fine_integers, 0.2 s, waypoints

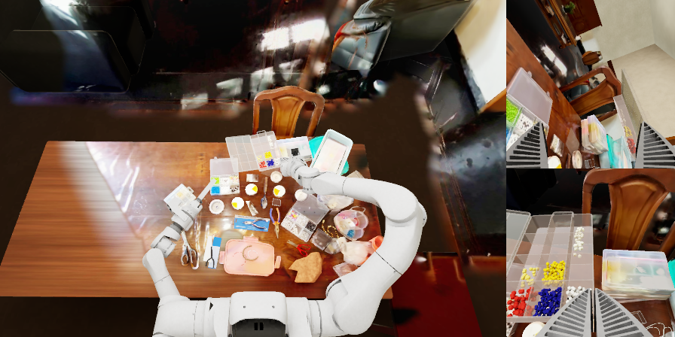R 643 -136 247, 62 18 -76, 24 -97 -3, 3. L 528 210 203, 85 -50 -18, -3 -38 92, 119. Camera 50 21 1415, 42 -1 -91, 0 -100 1
64309,-13608,24740,-28243,-3276,-10367,262,52839,20974,20334,17523,6261,10013,11866

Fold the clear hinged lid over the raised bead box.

64419,-13403,24827,-28226,-3299,-10386,0,55316,19553,19762,16574,6637,9243,11872
